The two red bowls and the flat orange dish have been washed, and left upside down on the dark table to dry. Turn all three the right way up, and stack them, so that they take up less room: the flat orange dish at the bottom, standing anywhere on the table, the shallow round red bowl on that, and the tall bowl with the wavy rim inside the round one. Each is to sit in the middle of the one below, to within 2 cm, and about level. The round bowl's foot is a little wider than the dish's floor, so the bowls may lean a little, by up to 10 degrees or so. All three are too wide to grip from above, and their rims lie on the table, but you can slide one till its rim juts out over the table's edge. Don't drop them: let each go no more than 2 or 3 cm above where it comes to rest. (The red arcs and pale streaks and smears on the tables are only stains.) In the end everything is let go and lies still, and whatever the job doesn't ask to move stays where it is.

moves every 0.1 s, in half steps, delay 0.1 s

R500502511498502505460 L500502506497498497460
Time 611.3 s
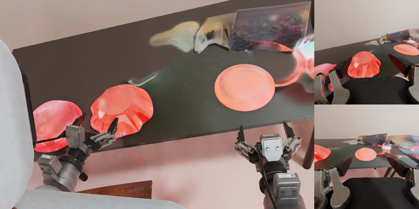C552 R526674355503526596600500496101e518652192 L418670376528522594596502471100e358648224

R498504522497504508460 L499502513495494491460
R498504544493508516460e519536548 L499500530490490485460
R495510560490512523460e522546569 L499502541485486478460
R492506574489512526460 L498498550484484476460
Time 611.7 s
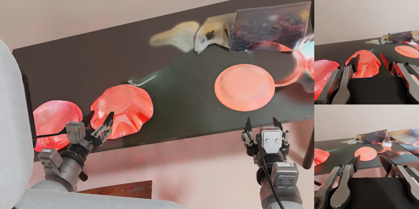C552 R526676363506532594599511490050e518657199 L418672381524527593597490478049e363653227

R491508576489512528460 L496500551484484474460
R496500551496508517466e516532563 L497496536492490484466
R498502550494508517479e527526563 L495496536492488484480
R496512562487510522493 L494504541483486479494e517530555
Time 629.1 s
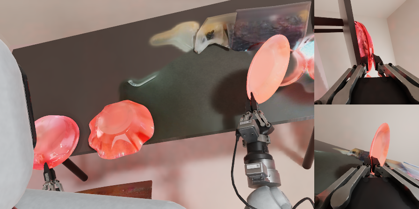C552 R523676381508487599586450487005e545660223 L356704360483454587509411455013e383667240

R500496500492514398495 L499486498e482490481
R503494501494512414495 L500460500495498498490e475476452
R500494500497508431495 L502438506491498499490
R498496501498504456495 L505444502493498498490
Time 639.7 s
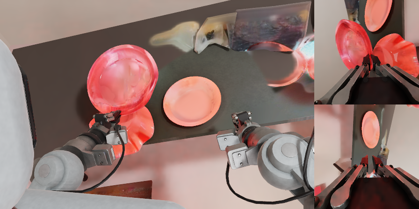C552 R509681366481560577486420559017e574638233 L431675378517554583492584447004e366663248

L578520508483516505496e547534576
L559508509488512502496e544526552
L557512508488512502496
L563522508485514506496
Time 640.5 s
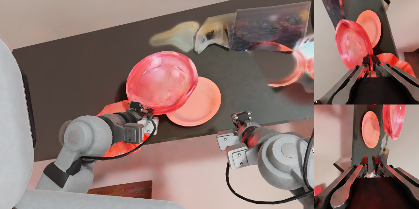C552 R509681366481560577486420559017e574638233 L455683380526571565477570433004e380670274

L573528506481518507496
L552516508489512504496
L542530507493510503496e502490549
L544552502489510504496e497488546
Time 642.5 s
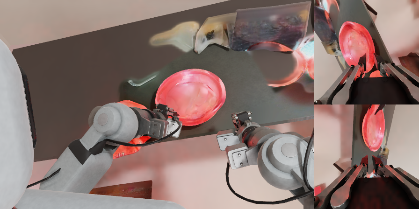C552 R509681366481560577486420559017e574638233 L467694378530579553466561428021e376667287

L458486454522496491529
L450510444527496492521
L446518444531496490506e435472334
L444528440530496488500e442458325
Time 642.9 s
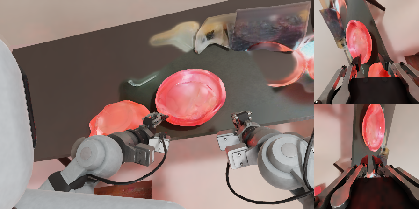C552 R509681366481560577486420559017e574638233 L458690370533562571473578444049e362663265

L441532437529494487500
L440534440528494489500
L440536440529494491500
L439536442529492491500e485440396
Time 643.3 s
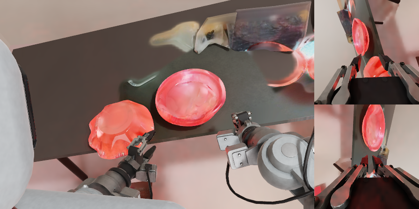C552 R509681366481560577486420559017e574638233 L448692360536539585484592465049e353652238

L438540440529492491500e501450409
L437540449529494491500
L434544457529494491500
L430542474531494490500
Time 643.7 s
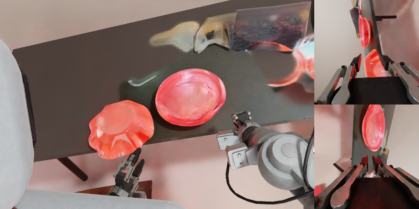C552 R509681366481560577486420559017e574638233 L437695351535513593494599488049e353645225

L428546487529494491500
L425544499529492493500
L426540508533492491500
L428540509531494490500
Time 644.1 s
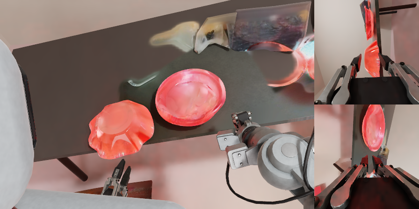C552 R509681366481560577486420559017e574638233 L424701349531488594503599512049e358649225

L433538511525494492500
L450530509519494495500
L461524509516496496500
L466520507514496497500
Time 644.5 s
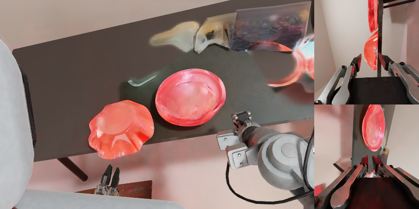C552 R509681366481560577486420559017e574638233 L415705350528472592507596527049e364656230

L469516508512496498500
L477514507509498496500
L479512506507498497500
L483510507506498498500
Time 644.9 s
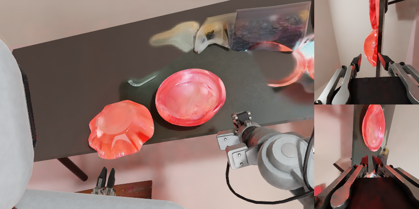C552 R509681366481560577486420559017e574638233 L409707350526463589510593536049e368660236

L487508505506498498500
L484506504506498498500
L484506504506498498500
L487506505506498500500
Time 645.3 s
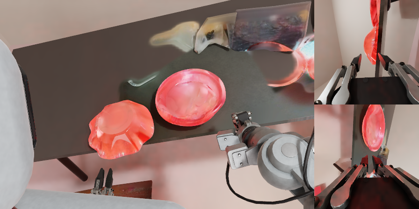C552 R509681366481560577486420559017e574638233 L407708350525459588511591539049e370663239

L493504505e517510506
L497504503e513504499
L495502504
L496502501
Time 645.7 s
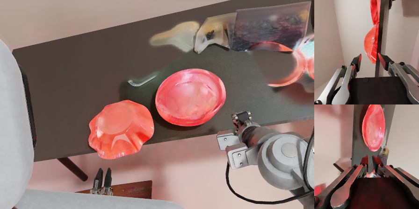C552 R509681366481560577486420559017e574638233 L406709351524458587511591541049e372664240

hold
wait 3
L501496508
L505492517
L507484529
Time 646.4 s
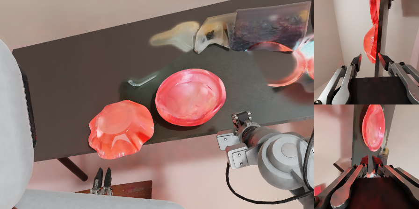C552 R509681366481560577486420559017e574638233 L406709352524458588511591540049e372664241

L509480539
L509476544
L509476544
L505480535502498499460
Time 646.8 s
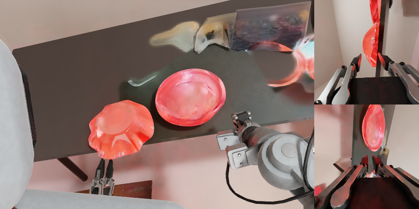C552 R509681366481560577486420559017e574638233 L408705360524458588511591540049e371664242

L504484526502498499460
L501490514500500500460
L500494506500500500479
L501502502498500501487
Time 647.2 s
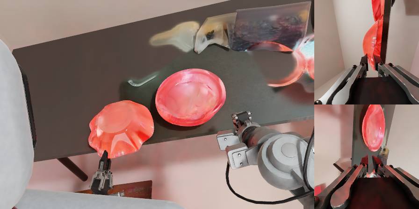C552 R509681366481560577486420559017e574638233 L409702363524457587511590542013e371665244

L500506500498500501488
L500498500498500501488
L499490498
L499460503494498500490
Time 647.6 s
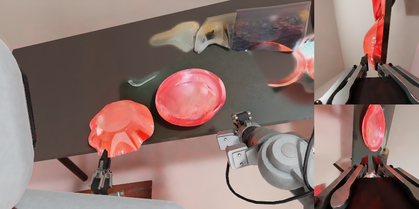C552 R509681366481560577486420559017e574638233 L409701364524458587511591541012e369663241

L500436504490498502490
L500406506486496503490
L497390510484494504490
L495382515484494502491
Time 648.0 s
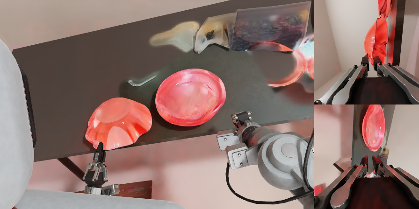C552 R509681366481560577486420559017e574638233 L408691366522468592507595532009e363657234

L495382521484496502492
L495386526484496502494
L496388529486494501500
L498406522492496501500
